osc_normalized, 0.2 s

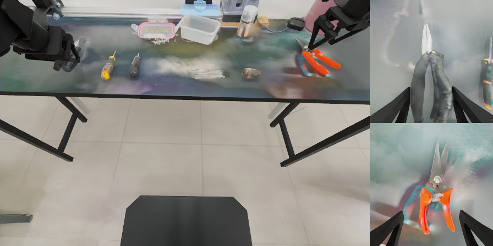R 675 -389 56, 8 5 -100, 36 -93 -2, 77. L 594 353 48, 42 0 -91, -3 -100 -1, 57. Base. Camera 219 24 363, 49 -1 -87, 1 -100 2

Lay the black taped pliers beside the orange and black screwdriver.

[0.006, -0.023, 0.030, -0.031, -0.005, 0.001, -0.56, -0.011, -0.040, -0.031, 0.000, -0.004, -0.017, 0.67, 0.000, 0.000, 0.000]
